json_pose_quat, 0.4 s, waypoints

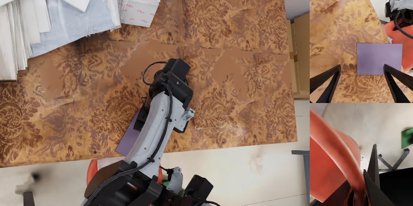R 98 -195 -89, 17 25 -95, -50 -81 -30, 17. L 340 -158 47, -25 -27 -93, -86 49 9, 98. Camera 299 195 856, 9 -41 -91, -5 -91 41
{"right": {"position": [0.098, -0.195, -0.089], "rotation": [0.143, -0.950, 0.272, -0.049], "gripper": 0.017}, "left": {"position": [0.340, -0.158, 0.047], "rotation": [0.180, 0.500, -0.845, 0.054], "gripper": 0.098}}

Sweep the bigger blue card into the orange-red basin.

{"right": {"rotation": [0.143, -0.951, 0.271, -0.049], "gripper": 0.000}, "left": {"position": [0.326, -0.141, 0.009], "rotation": [0.193, 0.500, -0.844, 0.015]}}
